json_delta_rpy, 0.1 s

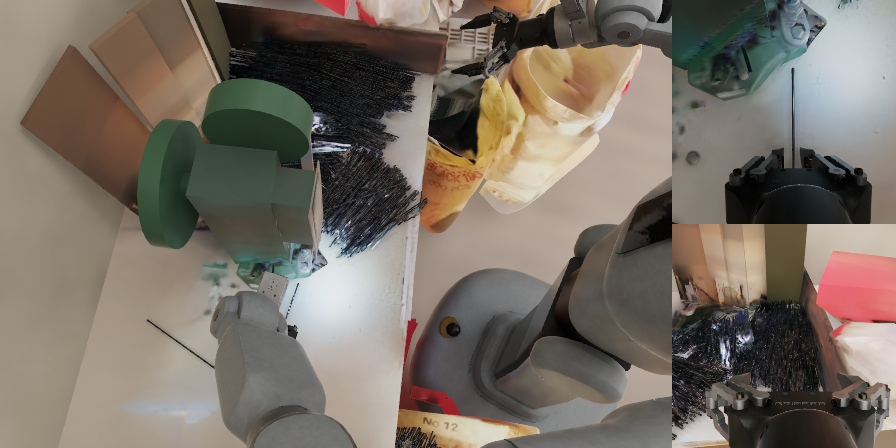R 423 -340 208, 80 21 -57, 26 -97 1, 102. L 474 276 12, 3 -12 -99, -98 -19 0, 20. Camera 312 339 1023, 16 -29 -94, -87 -48 0

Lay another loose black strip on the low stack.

{"left": {"grip": 0.16}}
